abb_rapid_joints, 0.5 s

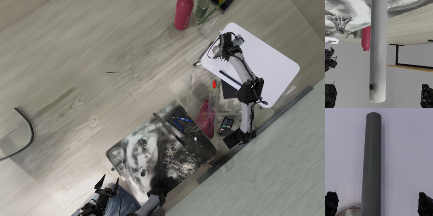R joints -19 149 129 -42 36 58, 530 -595 306, 16 -67 -72, -99 -11 -11, 78. L joints 61 115 82 -90 58 -53, 258 488 408, 60 -67 -45, 74 67 -1, 78. Camera 374 56 1330, 6 -4 -100, -56 -83 0
T_ROB_R: MoveAbsJ [-18.7,149.1,128.7,-42.0,35.6,57.8], vmax, fine, tool0;
T_ROB_R: g_MoveTo 77.5;
T_ROB_L: MoveAbsJ [61.3,115.0,82.5,-90.1,57.7,-53.2], vmax, fine, tool0;
T_ROB_L: g_MoveTo 78.3;

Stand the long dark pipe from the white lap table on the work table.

T_ROB_R: MoveAbsJ [-19.1,151.4,131.1,-40.6,36.1,56.9], vmax, fine, tool0;
T_ROB_R: g_MoveTo 58.2;
